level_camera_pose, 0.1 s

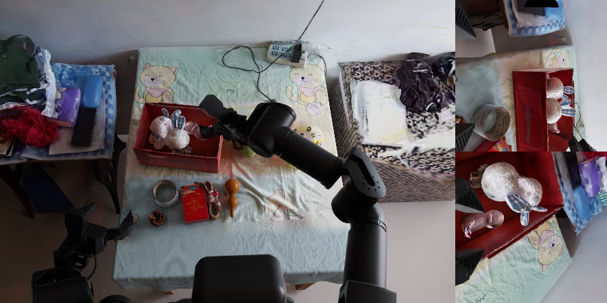R -53 1117 640, -45 75 49, 59 -17 79, 53. L -327 1146 362, 22 60 77, 97 -3 -25, 108. Camera 1280, 1 90 43, 100 -1 0
R487779410455575549559483579053 L418787340522560577597497475108

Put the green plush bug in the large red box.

R487778410455574550559483579054
